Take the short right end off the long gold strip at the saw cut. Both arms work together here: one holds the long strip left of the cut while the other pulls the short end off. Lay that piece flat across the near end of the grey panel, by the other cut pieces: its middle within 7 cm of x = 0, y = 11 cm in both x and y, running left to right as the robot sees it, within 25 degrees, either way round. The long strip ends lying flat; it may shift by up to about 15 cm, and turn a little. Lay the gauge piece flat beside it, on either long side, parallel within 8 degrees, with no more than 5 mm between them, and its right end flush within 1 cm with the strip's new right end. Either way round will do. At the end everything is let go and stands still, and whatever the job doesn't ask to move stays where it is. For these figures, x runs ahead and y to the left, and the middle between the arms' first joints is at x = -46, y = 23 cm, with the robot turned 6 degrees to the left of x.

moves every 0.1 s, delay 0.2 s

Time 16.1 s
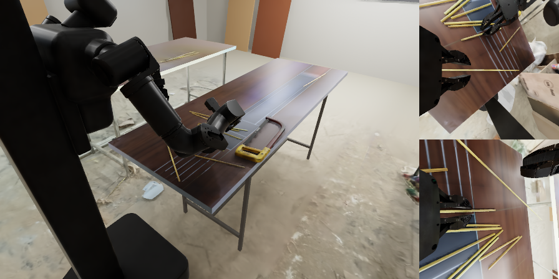C534 R496673509455579542569501572019e488607405 L445650511514590459406500467029e351595541

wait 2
R502491496
R503482491
R508480480500496498510
R510484470498492496510
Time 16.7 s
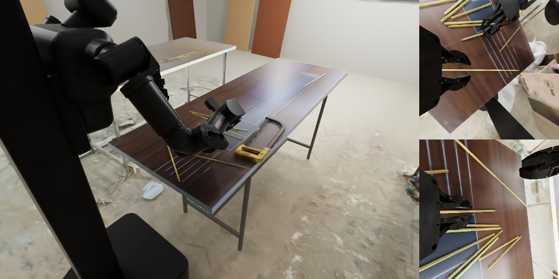C534 R497670508455579542569501572019e489606404 L445650511514590459406500467029e351595541

R510490474498493496507
R509494474498492496500
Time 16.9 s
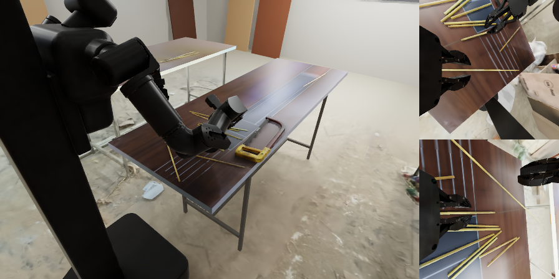C534 R499666502455581538565500576026e491604400 L445650511514590459406500467029e351595541

R509496468497490496500
R513496464497490495500
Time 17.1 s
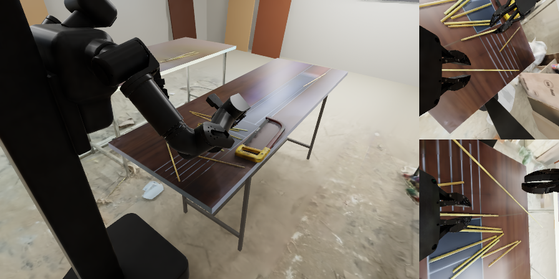C534 R501665497455582535560499580027e493601397 L445650511514590459406500467029e351595541

R508498478498494497500
R508501477497494497500
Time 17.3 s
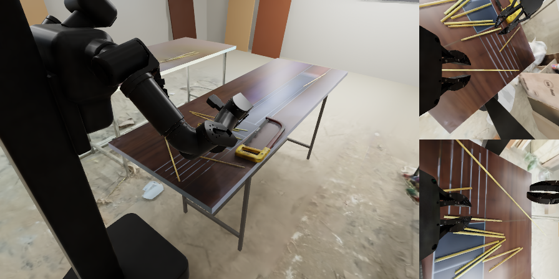C534 R503664490456585530554499584027e494599394 L445650511514590459406500467029e351595541

R509503470497491496500
R513504466497491496500
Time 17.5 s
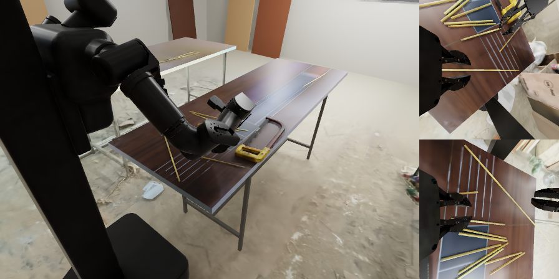C534 R504664487456586527550499587027e496597392 L445650511514590459406500467029e351595541

R509503475497494497500
R507506481498496498500e505489492
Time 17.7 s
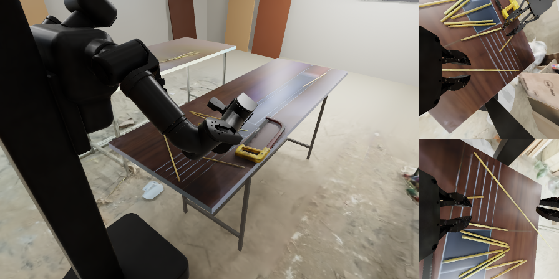C534 R507664480457588522543499590027e497595390 L445650511514590459406500467029e351595541

R505509484499497499500e504491493
R505510484498498499500
